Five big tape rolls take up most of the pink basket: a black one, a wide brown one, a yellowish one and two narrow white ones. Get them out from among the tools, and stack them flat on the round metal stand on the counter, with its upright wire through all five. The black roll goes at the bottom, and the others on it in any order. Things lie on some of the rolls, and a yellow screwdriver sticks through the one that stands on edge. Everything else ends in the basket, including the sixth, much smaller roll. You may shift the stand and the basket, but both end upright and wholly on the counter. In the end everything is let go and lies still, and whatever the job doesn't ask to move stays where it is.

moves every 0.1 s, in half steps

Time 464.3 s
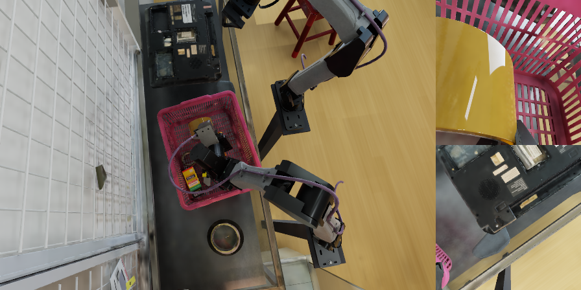C574 R511656394459588523544497590089 L499723328492550586589464529007

L512394459481496517494
L511372431466494535494
L515376407452492545494
L519398379438490547494
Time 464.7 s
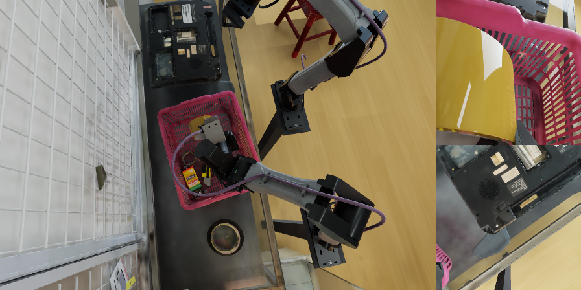C574 R511656394459588523544497590089 L502703320483560578592482534007

L520420361428490545494
L520438345423494539494
L522446335419498536494
L527452326416504529494
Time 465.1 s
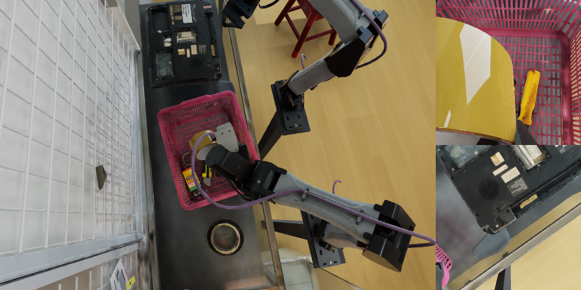C574 R511656394459588523544497590089 L504692299468577555592512537007

L536452321415510525494
L540450320414514519494
L543448318413518515494
L547446319410524508494
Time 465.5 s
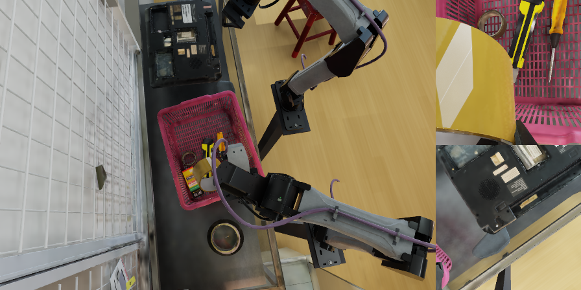C574 R511656394459588523544497590089 L507683274462589525592533523007

L549446317409526502494
L553444318410530494494
L557442319409532488494
L558452327410534482494
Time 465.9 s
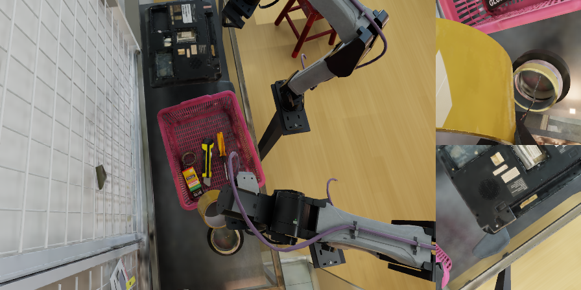C574 R511656394459588523544497590089 L511675249465593492594535497007

L556462335409538476494
L547488370415536473494
L534504400419532473494
L525518441439526478494
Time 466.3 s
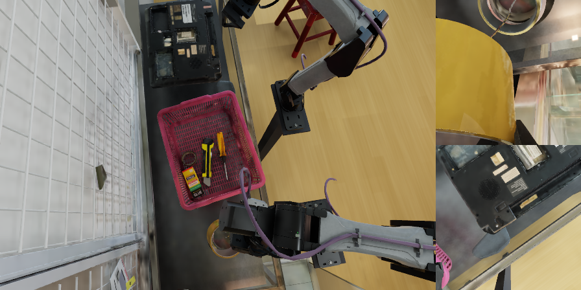C574 R511656394459588523544497590089 L515674231472589464594518472007

L522528465454518481494
L513514480471512489494
L507504483481506495494
L505498483486502500494
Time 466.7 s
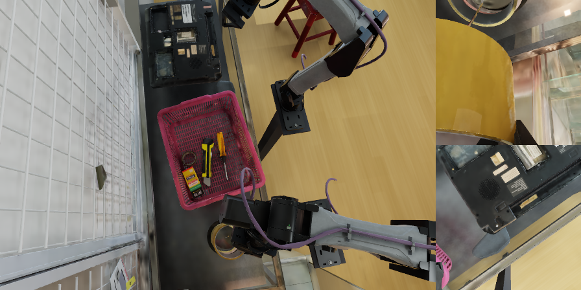C574 R511656394459588523544497590089 L517676230475586456593509464007

L506498485488500500494
L508498487490500498494
L508498487490500498494
L508498489492500499494
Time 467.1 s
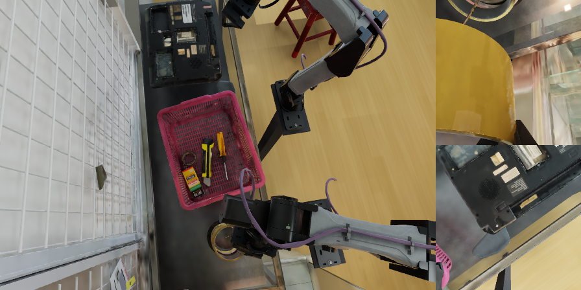C574 R511656394459588523544497590089 L517676229475585453593508464007

L507498491494500499494
L507496495
L504496499
L504496501
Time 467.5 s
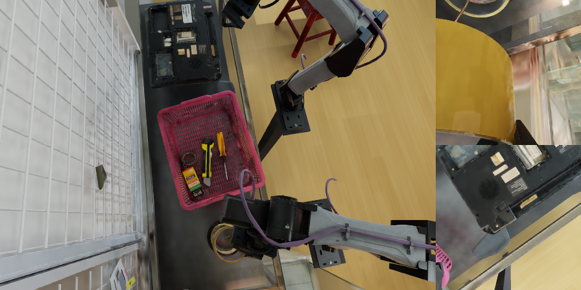C574 R511656394459588523544497590089 L517676228475584451593506464007

L504496501
L504498501
hold
hold
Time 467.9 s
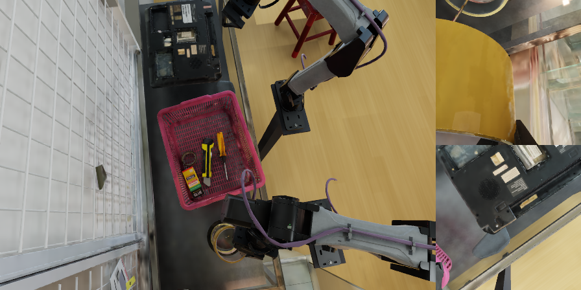C574 R511656394459588523544497590089 L518676228475584451593507463007

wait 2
L487524504504500501494
L472548508508502501494
L470586508508502503494
L468612509507502505494
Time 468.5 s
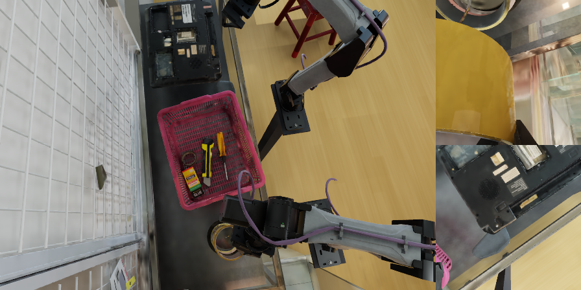C574 R511656394459588523544497590089 L517685229476584452593505463007

L475612506505500505494
L473596506505498507494
L469566507505498507494
L473552506505498505494
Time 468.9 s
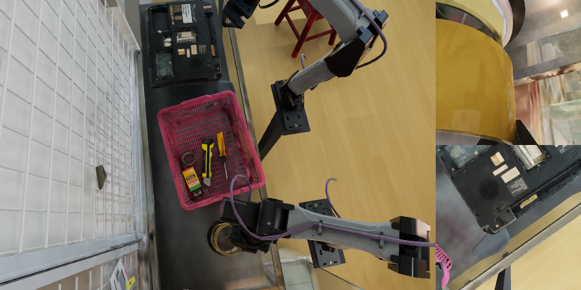C574 R511656394459588523544497590089 L517699229477585452593503462007

L479536505506500503494
L487530504
L491522503
L492516501
